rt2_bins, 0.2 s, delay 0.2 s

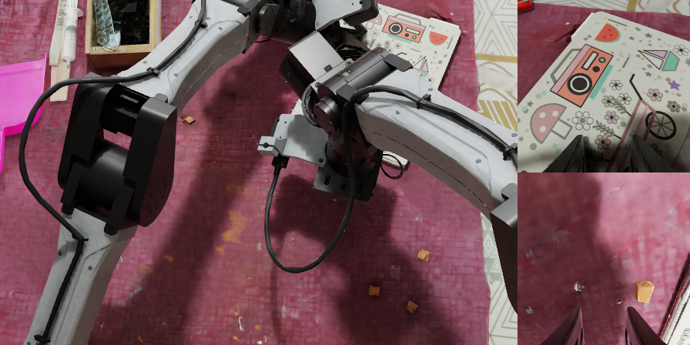R 308 -54 30, 2 1 -100, 97 -26 2, 29. L 515 -75 24, 10 -80 -59, -99 -12 -1, 30. Camera 1 -2 840, 36 7 -93, 2 -100 -6

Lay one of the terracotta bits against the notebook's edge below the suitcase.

0 134 128 122 125 131 127 179 128 128 128 128 129 129 180
